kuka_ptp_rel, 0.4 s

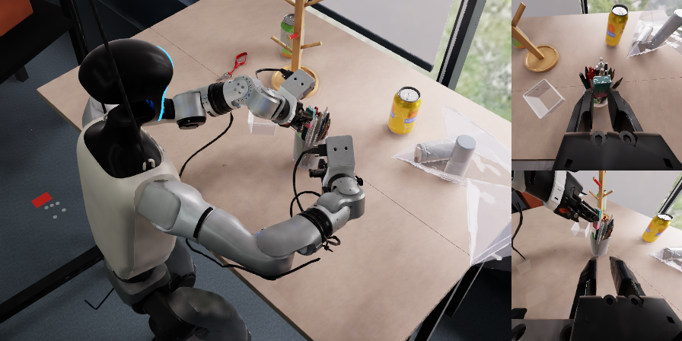R joints -62 -80 55 13 73 7 51, 348 -147 169, 44 80 -40, 87 -49 -1, 18. L joints -77 6 -27 22 -91 47 86, 402 -12 158, 75 3 -66, 6 -100 1, 18. Camera -222 -687 1069, 37 52 -77, 81 -58 0

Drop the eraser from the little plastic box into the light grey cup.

R: GRIP(18.2)
L: PTP_REL {A1 5.61, A2 -0.01, A3 -3.85, A4 -0.77, A5 5.14, A6 -3.84, A7 -5.16}
L: GRIP(12.9)
